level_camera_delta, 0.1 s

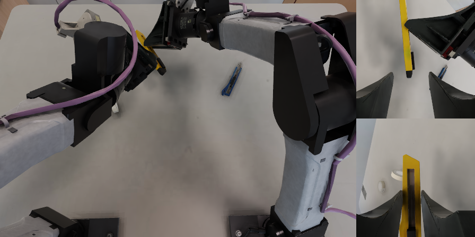R -65 472 423, -84 43 34, 54 75 38, 25. L -73 430 325, 12 49 86, 72 -64 26, 49. Camera 580, 1 92 39, 100 -1 0

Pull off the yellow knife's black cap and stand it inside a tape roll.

R486483504501500503475 L499506505499494501499
